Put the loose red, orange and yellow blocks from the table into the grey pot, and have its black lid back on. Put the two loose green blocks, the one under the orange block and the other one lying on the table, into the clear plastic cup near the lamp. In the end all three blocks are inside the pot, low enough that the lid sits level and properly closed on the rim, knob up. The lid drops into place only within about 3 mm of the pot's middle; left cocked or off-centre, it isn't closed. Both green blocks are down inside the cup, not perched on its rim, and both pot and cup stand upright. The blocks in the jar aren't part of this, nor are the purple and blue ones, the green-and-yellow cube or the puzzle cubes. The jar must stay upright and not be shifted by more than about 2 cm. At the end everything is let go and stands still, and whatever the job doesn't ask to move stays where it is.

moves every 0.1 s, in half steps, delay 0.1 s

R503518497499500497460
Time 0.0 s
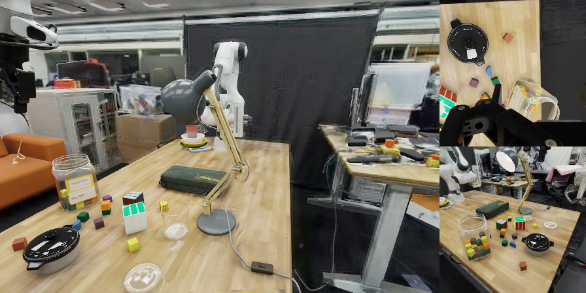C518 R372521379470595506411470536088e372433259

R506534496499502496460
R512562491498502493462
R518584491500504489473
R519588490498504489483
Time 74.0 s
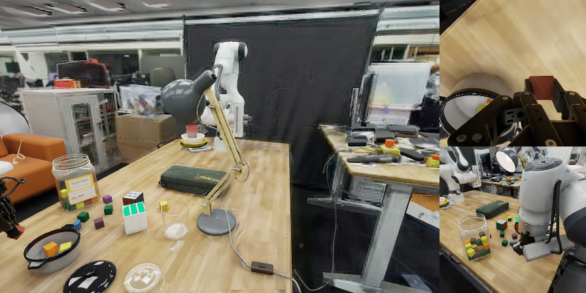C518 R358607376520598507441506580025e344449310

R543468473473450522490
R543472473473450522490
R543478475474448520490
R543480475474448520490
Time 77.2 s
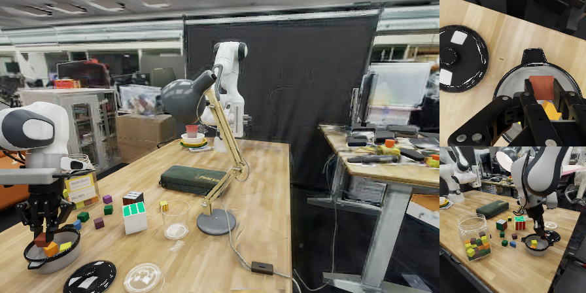C518 R387602363502593462400501498025e373446319

R496496499
R499496497
R499496497
R499496497
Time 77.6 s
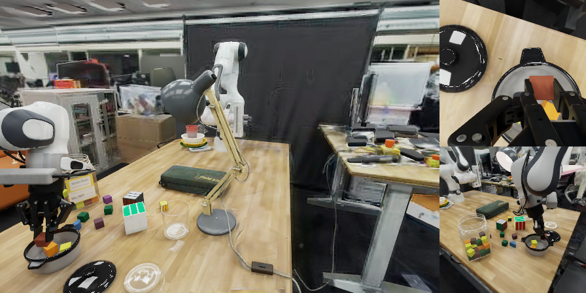C518 R387602363501593463400500498025e373446319

R499496497
R499496497
R499508497
R499522497
R499544497
R501562498
R504564501
R508566507
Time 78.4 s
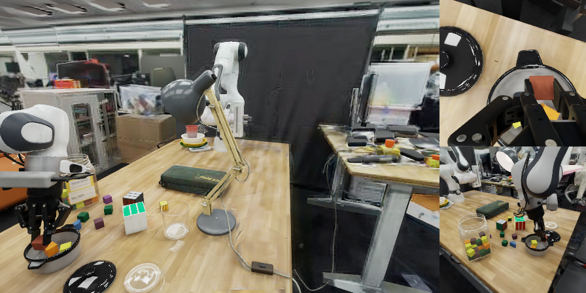C518 R386605362499592462400499499025e373447321

R509564512
R509558516
R509554516505498498490
R507548515
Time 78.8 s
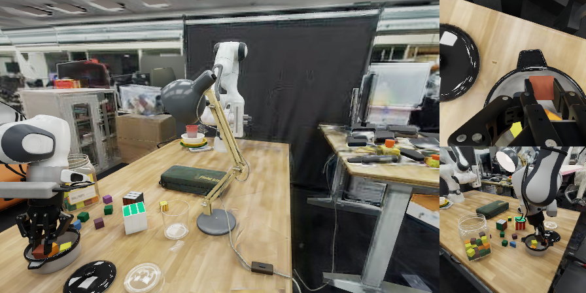C518 R386611361500592461400499499025e372451326

R508544513
R508542513
R508540513
R508540513
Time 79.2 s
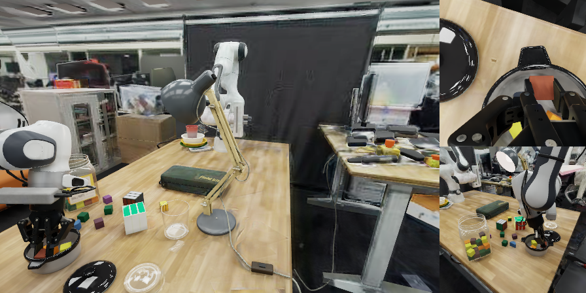C518 R386614361500592461400499498025e372453328

R506536513
R506530513
R506526513
R506522513
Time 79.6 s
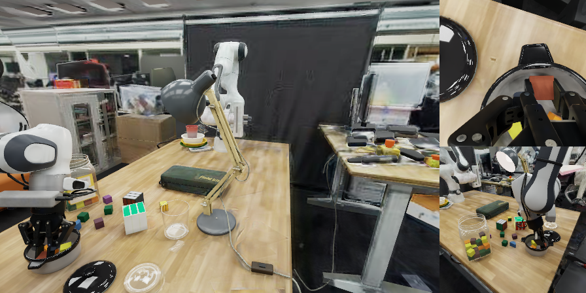C518 R386616362500592461400499498025e372454330

R506522513
R507522511
R506520508
R504516506
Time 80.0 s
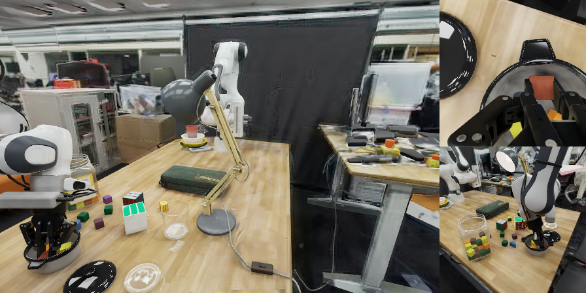C518 R386618363500593463400500498025e372455330

R503508503
hold
hold
hold
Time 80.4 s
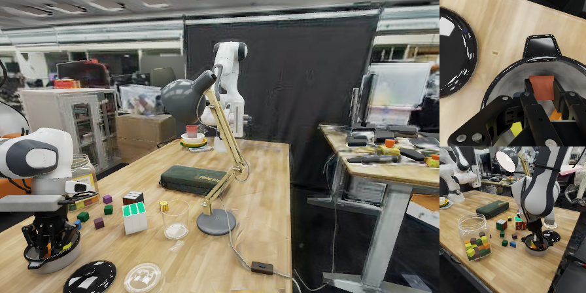C518 R387619363501593463400500498025e372456332

R500498500500500500514
R500498500500500500508
R499498497500500500507
hold
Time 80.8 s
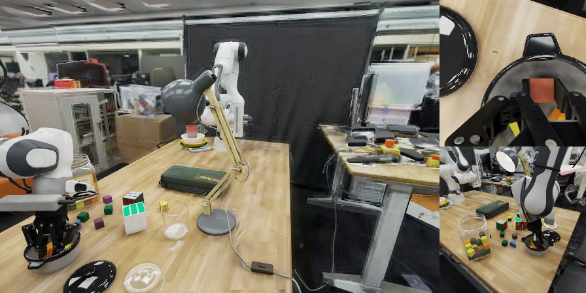C518 R387619363501593463400500498032e372456332

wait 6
R500490500
R499482502
R500472506
R499462508
R502440513503500499515
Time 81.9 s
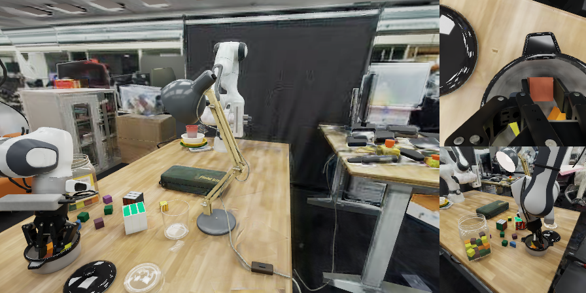C518 R387619364501593464400500498033e372456331

R504420514504500499515
R525394507511500500513
R546376497518500498500
R569396473520500498500
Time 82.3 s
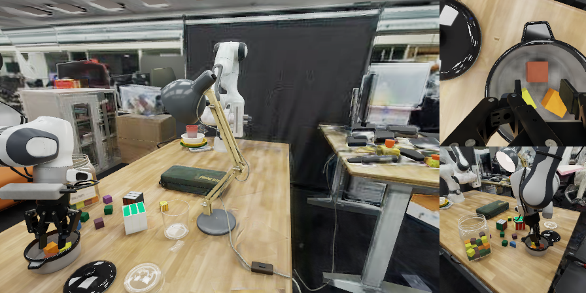C518 R388611369500595469400499498048e373451326

R582424455522498499500
R583454446522498499500
R586484443522496499500
R586500443522496499500
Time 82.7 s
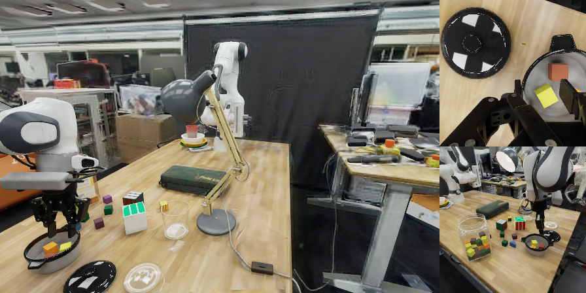C518 R399601365500598479400499500048e379443315

R582508448520496498500
R576516453520498498500
R565520461519498500500
R551522469519498500500
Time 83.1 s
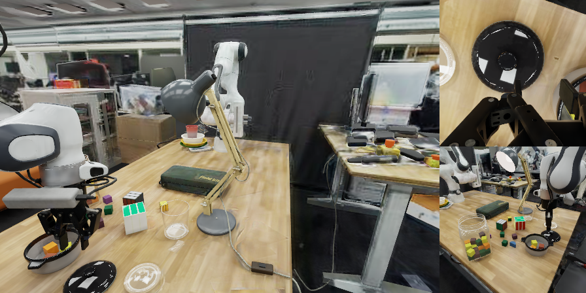C518 R413604357500600491400500499048e385442313

R542524477515498499500
R531520485511498500500
R520524492506498500500
R511526500
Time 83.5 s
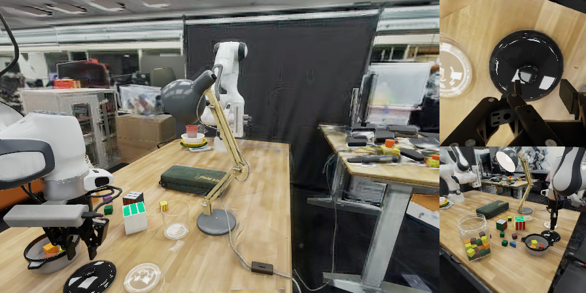C518 R418607353500600497400500499048e391443314

R506528502504498499500
R506528502
R506528502
R506528502
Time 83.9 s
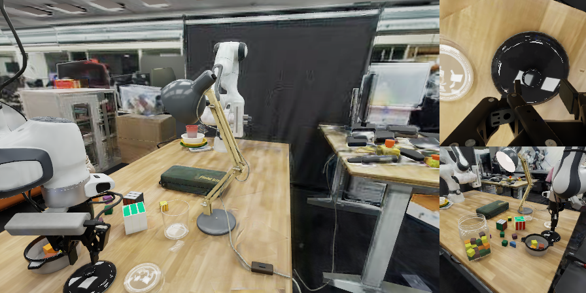C518 R419609353500600499400500498048e394444315

R507526505503498499500
R506522508
R505516510
R503512510
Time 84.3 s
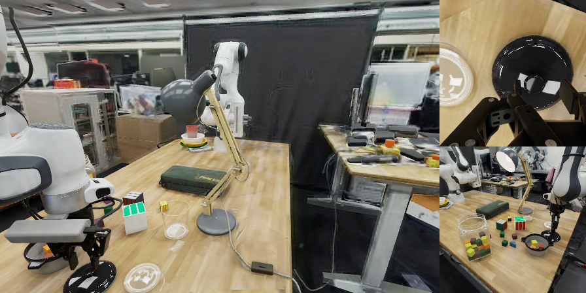C518 R419612352501600500400501498048e396446317

R502508511
R502506511
R503506510
R504506508
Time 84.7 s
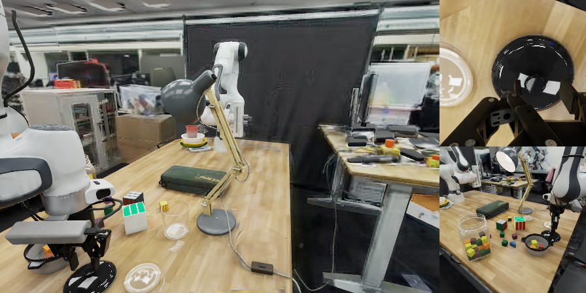C518 R419612352501600500400501498048e397447318

R502506505
R501504503
hold
hold
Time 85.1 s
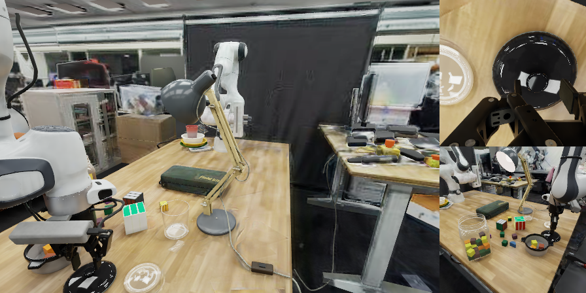C518 R420613353501600500400501498048e397448319

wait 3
R500508500
R502518501
R502526501
R503532499
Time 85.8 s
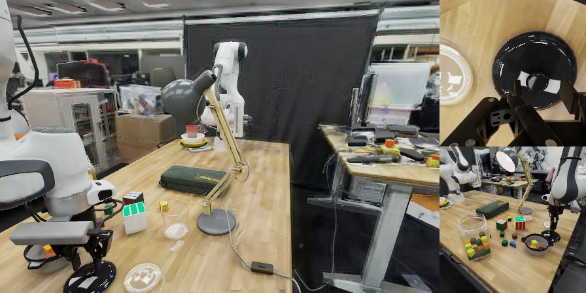C518 R420614354501600500400501498048e398448320

R502526501
R502518501
R501510503
R501504503
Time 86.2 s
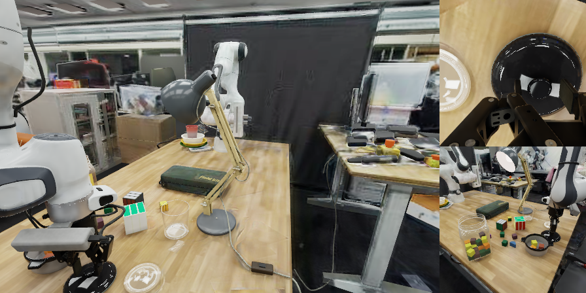C518 R420617353501600500400501498048e400451322

hold
hold
R500502500500500500460
R500502500500500500460
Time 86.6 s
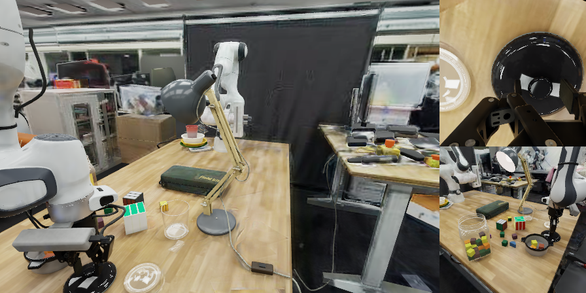C518 R420617354501600500400501498045e400451323

R500502500500500500460
R500502500500500500465
R500500500500500500472
R500502500500500500473
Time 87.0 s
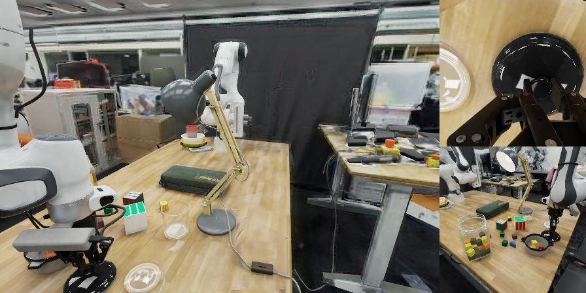C518 R420617354501600500400501498027e400451323

R500502500500500500473
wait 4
R499486497
R496472492
R498448495
R499422497
R497424497
R489434494
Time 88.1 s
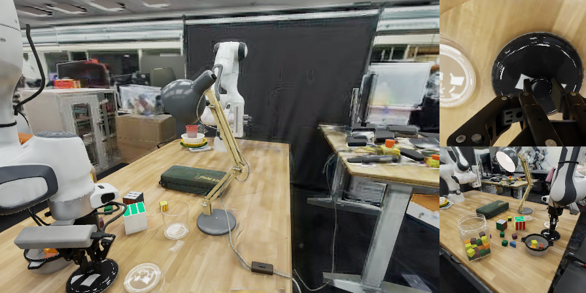C518 R422615354502600501400502498027e399450321

R482450490
R484466486
R484474484
R486476485
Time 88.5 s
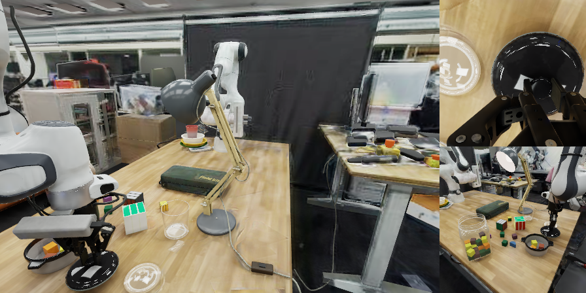C518 R422610355502600501400502497027e395446317

R488476492
R491478497
R495484502
R499492502
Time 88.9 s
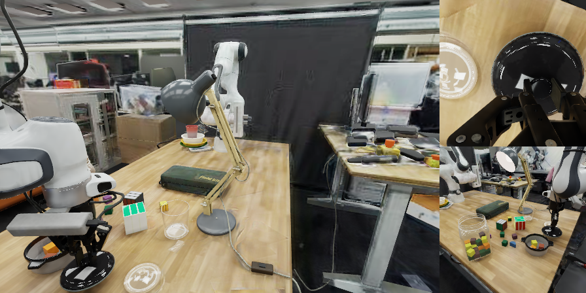C518 R420608353501600500400501497027e394444315

hold
R502504501
R502508501
R502508501
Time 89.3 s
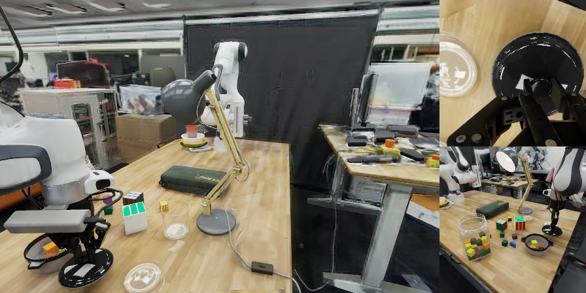C518 R420607353501600500400501498027e393443313

R501506503
R501506503
R501506503
R501506503
R503506503
R503506503
R503504503
R502504505
R502502505
R503500503
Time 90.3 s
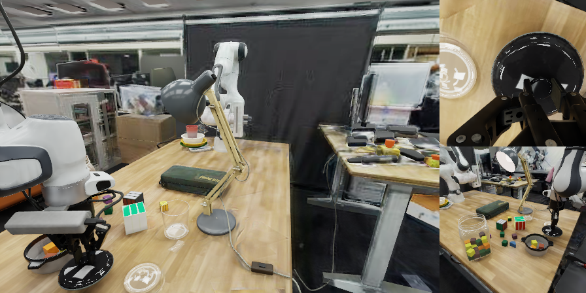C518 R420607353500600500400500498027e393443314

hold
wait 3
R500486500
R499472502
R487444508502502501490
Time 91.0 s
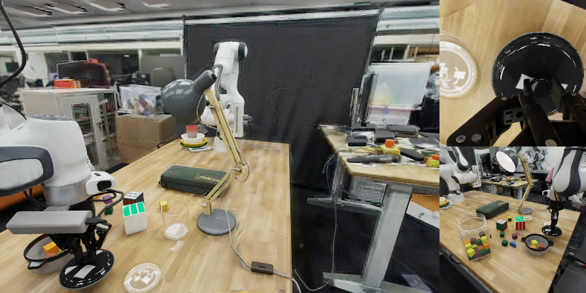C518 R420608354501600500400501498027e393443313

R469418515
R438416525
R412424528501504504490
R403440523501504504490
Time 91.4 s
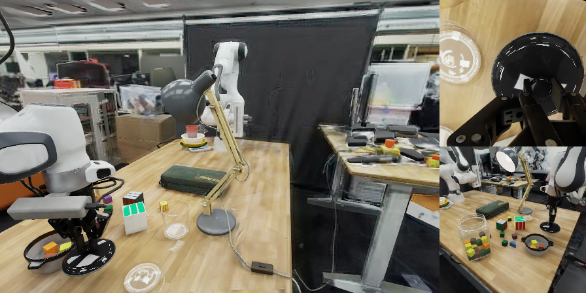C518 R418601358503600501400503498027e389440309

R401464522499504504490
R405480522499504504490
R412492522499504504490
R415498523
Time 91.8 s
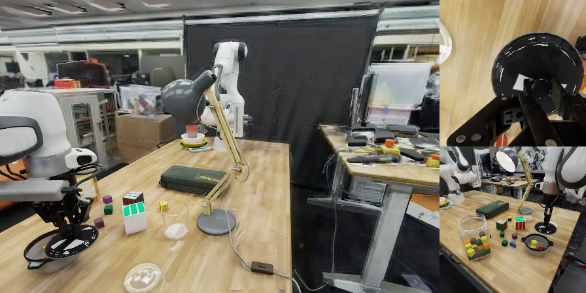C518 R405596363502600502400502500027e384437304

R423502526
R433504527
R443508522
R455510518495504502490
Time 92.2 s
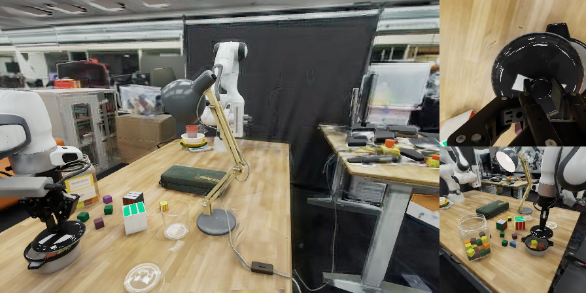C518 R395596367502600503400502500027e381438305

R464514513495504502490
R471516509495504502490
R475518506495502502490
R476518507
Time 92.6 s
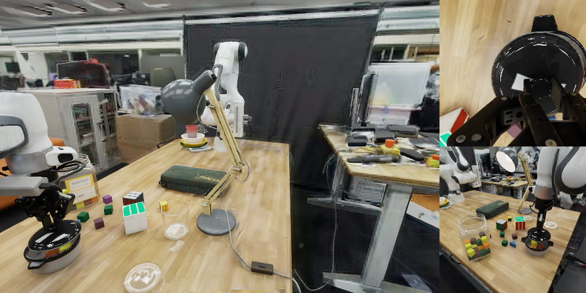C518 R391598370502600502400502501027e379439307

R476518507
R476518508
R476516507
R481512506
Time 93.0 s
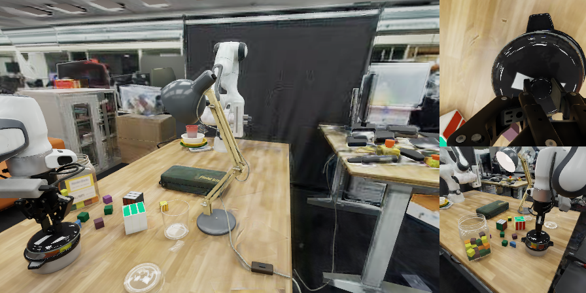C518 R389600370501600501400501500027e378440310

R485508505
R488504504
R489502502
R489502502
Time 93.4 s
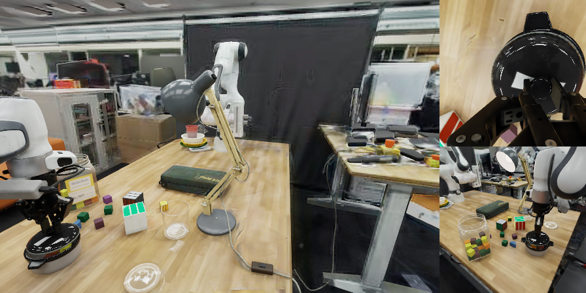C518 R388601371501600500400501500027e378441311

R489502502
R489502502
R493502502
hold
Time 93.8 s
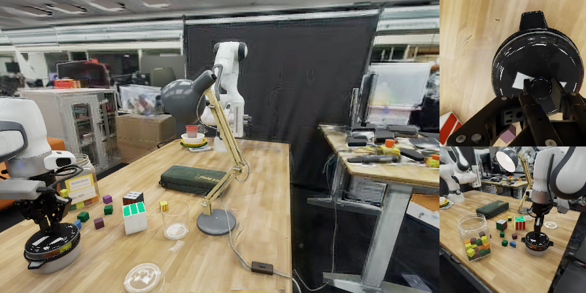C518 R387601371501600501400501502027e377441311

hold
hold
hold
hold
hold
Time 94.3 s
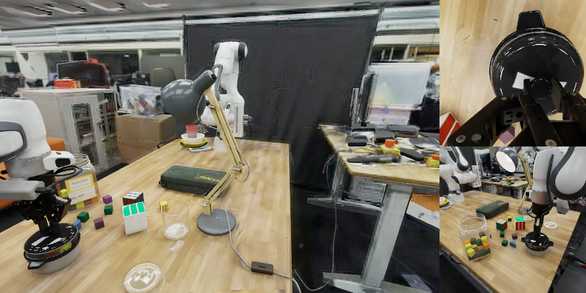C518 R386601371501600500400501502027e377441312

hold
hold
hold
hold
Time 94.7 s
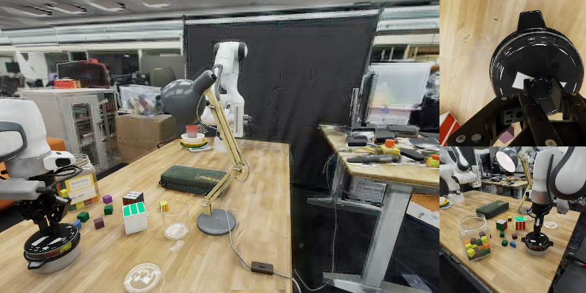C518 R386601371501600500400501501027e377441312

R503502497
R506506496
R506510496
R503514497
R501516498
R498516499
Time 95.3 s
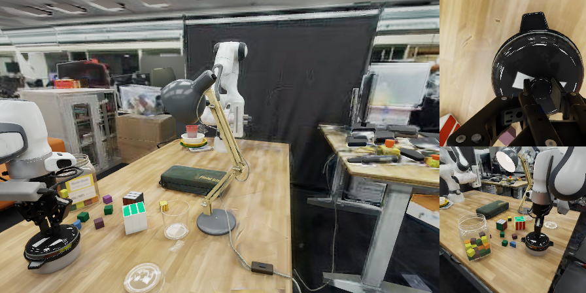C518 R387602371501600500400501502027e377441313

R497516501
R499516502
R500514500
R502512501
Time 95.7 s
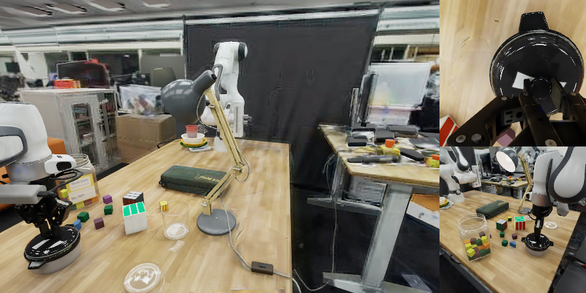C518 R387604371501600500400501501027e377442314

R500508500
R500506500
R500506500
R500506500
R500506500
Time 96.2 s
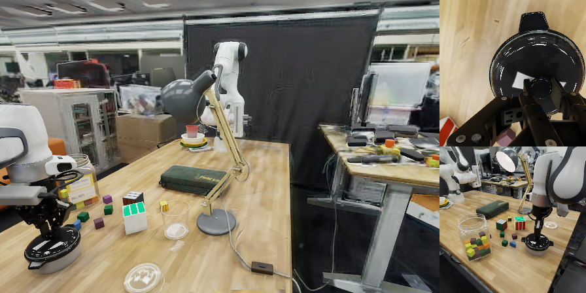C518 R387604371501600500400500502027e377443315

R500506500
R500506500
R500506500
R500506500
R500506500
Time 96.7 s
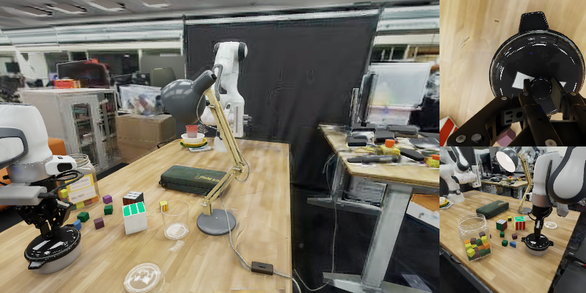C518 R387604371500600500400500502027e378443315

R500506500
R500506500500500500521
R500506500500500500521
R500506500500500500521
R500504500500500500513
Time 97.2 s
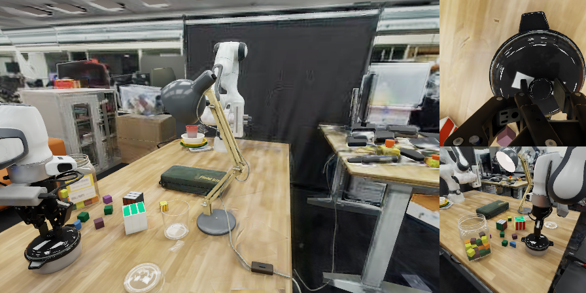C518 R387605370500600501400500502045e378443315

hold
R497494501
R497492501
R498492499
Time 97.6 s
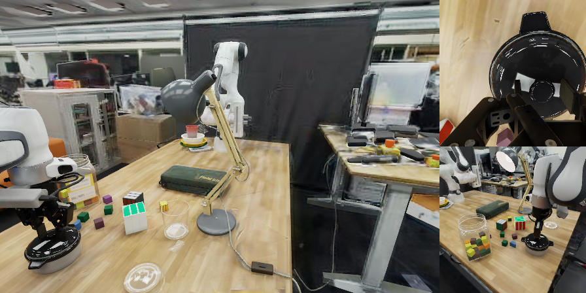C518 R387606371501600500400501502048e378444316

R499492497
R499494497
R499494497
R499494497
R499476497
R499460497
R495452521
R491448543
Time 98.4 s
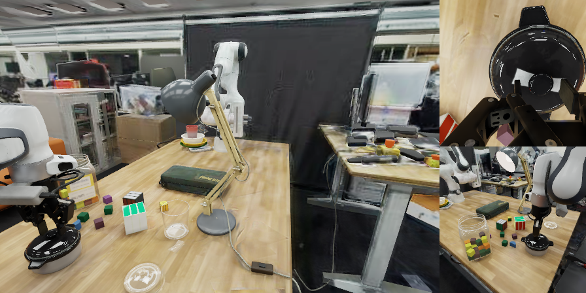C518 R387603372500600502400500502048e378443315

R490460539
R490486554494504498500
R491512562494506498500
R490530577492506497500
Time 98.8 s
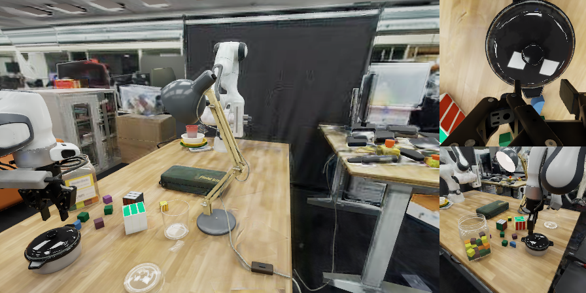C518 R385597381499600504400499502048e377441312

R493536561493504495500
R491548567491504495500
R487554572491506497500
R485556584492506497500
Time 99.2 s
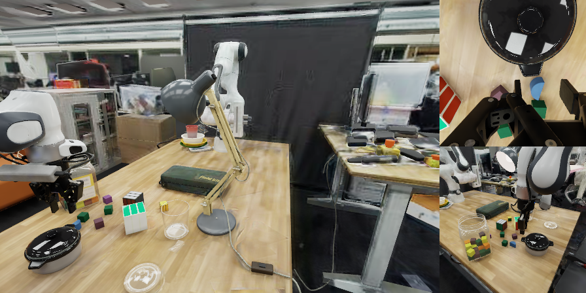C518 R384599391499600504400499502048e376445318

R489550568492506497500
R489552568492506497500
R490552564492506497500
R490552564492506497500
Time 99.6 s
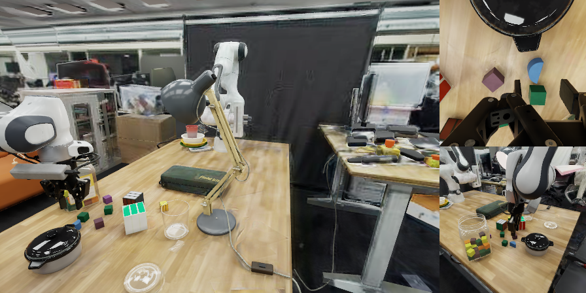C518 R382603401499600504400499503048e375450326

R490550558492506497500
R492546546492506497500
R493546532492506497500
R495546521492504497500
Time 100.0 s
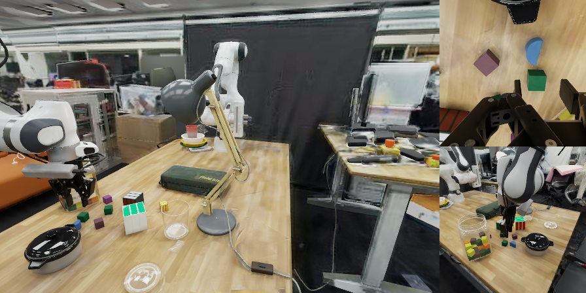C518 R381606408499600504400499504048e374455330

R495546513492504497500
R497544509492504497500
R497542508492506497500
R497542508494506498500
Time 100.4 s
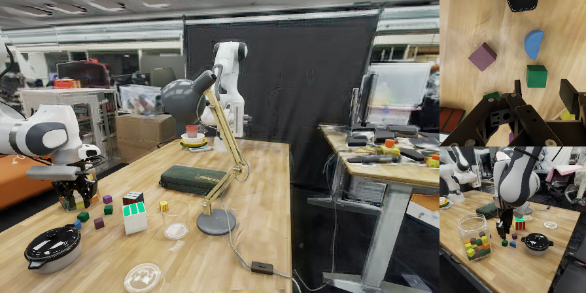C518 R381609411500600503400500504048e374458334

R497540508494506498500
R498538506494506498500
R499532504494506498500
R499528502494504498500
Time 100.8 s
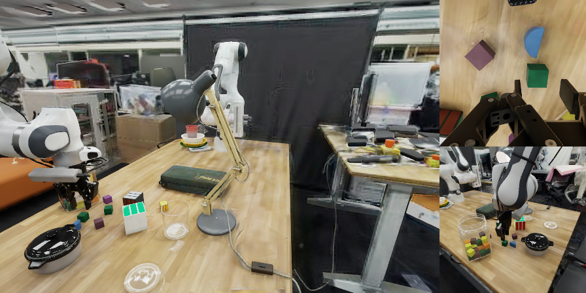C518 R380611412500600503400500504048e373460335

R498524499494504498500
R499524497494504498500
R499524496494504498500
R499522496494504498500
